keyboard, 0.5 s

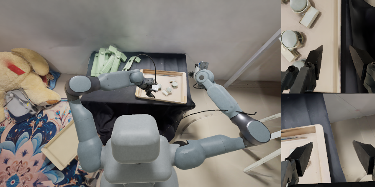R 400 934 669, 15 77 62, 97 0 -23, 64. L 107 1037 556, 47 88 6, -14 15 -98, 42. Camera 1525, 0 88 48, 100 0 0

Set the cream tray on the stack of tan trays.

R> d5 r5 s1 L> d2 s7 e1 x1
